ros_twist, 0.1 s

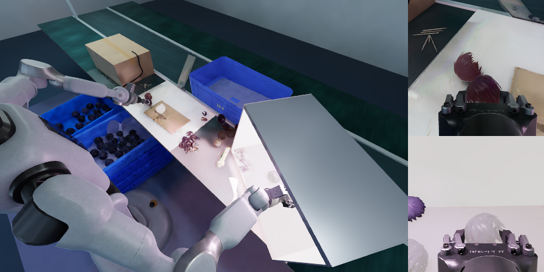R 619 -711 45, 68 -54 -50, -62 -78 0, 60. L 579 414 24, 63 23 -74, 34 -94 0, 54. Camera 139 -503 872, 45 37 -81, 65 -76 1

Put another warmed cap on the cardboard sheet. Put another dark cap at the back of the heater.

right_twist: {linear: {x: -0.003, y: -0.006, z: 0.023}, angular: {x: 0.00, y: 0.00, z: 0.00}}
right_gripper: {position: 0.019}
left_twist: {linear: {x: 0.002, y: -0.009, z: 0.022}, angular: {x: 0.00, y: 0.00, z: 0.00}}
left_gripper: {position: 0.013}
